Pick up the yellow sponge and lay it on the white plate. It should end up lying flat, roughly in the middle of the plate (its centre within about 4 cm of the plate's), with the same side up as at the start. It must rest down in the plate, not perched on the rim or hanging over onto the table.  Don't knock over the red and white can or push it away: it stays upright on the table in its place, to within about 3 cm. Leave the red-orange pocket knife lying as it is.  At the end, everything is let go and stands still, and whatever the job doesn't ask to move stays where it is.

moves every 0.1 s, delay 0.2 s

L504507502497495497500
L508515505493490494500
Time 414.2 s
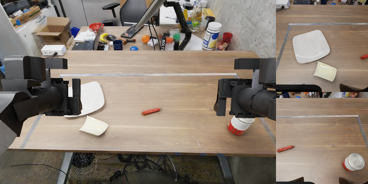C546 R571599329501565576600501498074 L447599332501566575600501497074

L519529509487480490500
L528544511482473487500
L536558508479465487500
L537564504478458489500
L530563504483452493500
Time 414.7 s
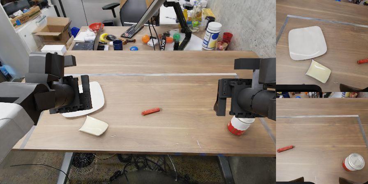C546 R571599329501565576600501498074 L454605337498572569599491512074

L522560506488448498500
L502556508494444502500
L487552511499443506500
L473544511503447509500
L466537510505452511500
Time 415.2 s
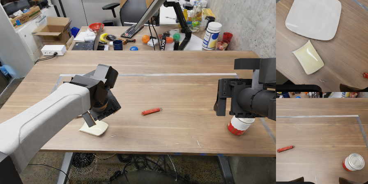C546 R571599329501565576600501498074 L468629341473585546578492562074

L467527507506463510500
L469520505505471509500
L476512500503481507500
L484508498501489505500
L490506496499494504500
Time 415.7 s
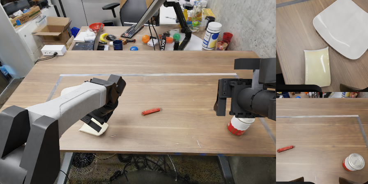C546 R571599329501565576600501498074 L460640346447579531541492591074

L493507495498497503500
L493507495497498503500
L494507495497498503500
L494507495496498503500
L494508495496498503500
